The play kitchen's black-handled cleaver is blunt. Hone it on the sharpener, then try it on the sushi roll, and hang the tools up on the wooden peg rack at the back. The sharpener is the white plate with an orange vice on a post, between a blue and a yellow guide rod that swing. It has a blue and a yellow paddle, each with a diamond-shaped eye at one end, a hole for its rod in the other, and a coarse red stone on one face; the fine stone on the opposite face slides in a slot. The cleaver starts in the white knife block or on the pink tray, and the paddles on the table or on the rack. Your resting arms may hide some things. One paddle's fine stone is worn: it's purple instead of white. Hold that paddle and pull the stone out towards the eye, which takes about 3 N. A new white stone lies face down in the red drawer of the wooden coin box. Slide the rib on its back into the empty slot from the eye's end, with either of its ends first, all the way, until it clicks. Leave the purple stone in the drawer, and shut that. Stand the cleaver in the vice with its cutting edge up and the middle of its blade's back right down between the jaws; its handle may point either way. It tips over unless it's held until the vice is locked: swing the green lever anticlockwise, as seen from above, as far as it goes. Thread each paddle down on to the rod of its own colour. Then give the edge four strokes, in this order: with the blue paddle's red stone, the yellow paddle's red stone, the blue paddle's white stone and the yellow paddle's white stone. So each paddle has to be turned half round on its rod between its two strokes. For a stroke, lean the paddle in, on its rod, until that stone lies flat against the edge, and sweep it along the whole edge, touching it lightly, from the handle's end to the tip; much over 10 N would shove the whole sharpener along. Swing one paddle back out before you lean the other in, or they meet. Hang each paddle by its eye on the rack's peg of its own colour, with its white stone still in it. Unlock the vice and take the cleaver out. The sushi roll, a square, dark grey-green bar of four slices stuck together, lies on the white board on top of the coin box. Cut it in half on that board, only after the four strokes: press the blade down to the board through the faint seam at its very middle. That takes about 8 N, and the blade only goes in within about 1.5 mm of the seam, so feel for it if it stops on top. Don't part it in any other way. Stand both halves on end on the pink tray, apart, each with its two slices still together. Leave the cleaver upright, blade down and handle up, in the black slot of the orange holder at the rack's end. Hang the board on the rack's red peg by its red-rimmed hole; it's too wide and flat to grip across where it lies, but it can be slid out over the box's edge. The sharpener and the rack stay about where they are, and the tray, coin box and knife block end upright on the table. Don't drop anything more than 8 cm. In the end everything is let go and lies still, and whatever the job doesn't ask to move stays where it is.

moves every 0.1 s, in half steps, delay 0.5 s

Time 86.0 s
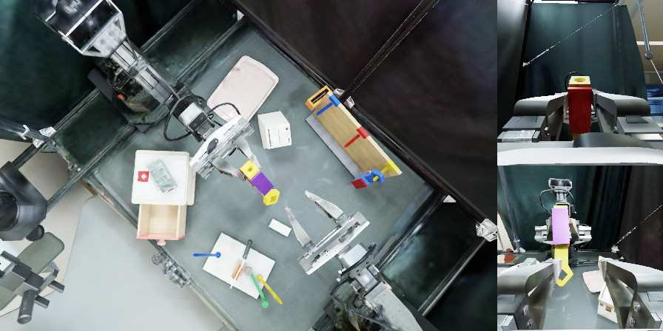C582 R525637253438503578422502438042 L501631265557441442572500570024

R470484515475492482500
R468492516479492484500
R466496516482492487500
R464496517482492487500
R471498513486492488500
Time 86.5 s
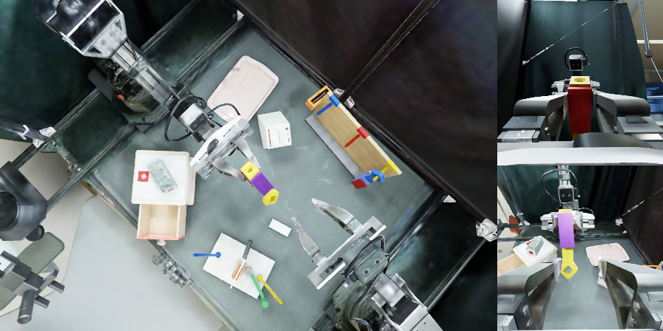C582 R524629250439534571424500435042 L501632265557442442572500570024

R476504512492494491500
R478508512496496496500
R481510512
R483508514499498499500
R483506514499498499500
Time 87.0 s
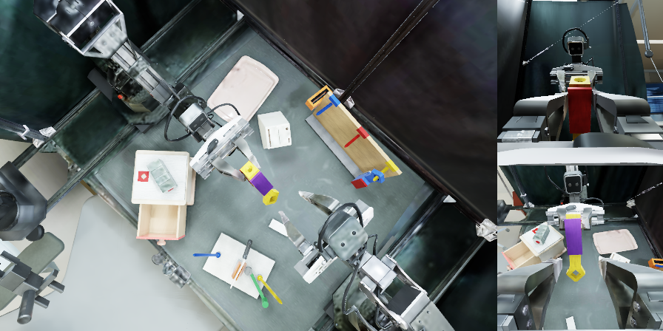C582 R518626253440552561428497431042 L501632265557442442572500570024

R480508514
R483508511
R487504507
R491502505
R494500506
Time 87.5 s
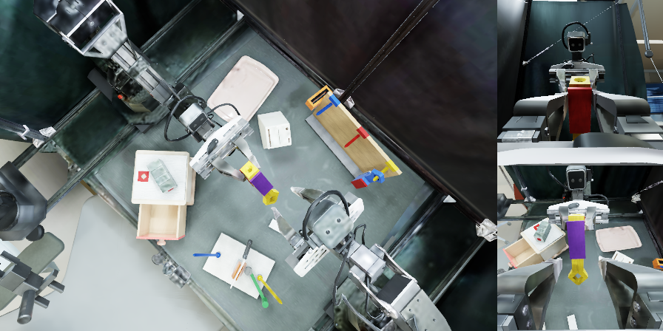C582 R515628255441555559428497430042 L501632265557442442572500570024

R494500506
R497500503
hold
hold
hold
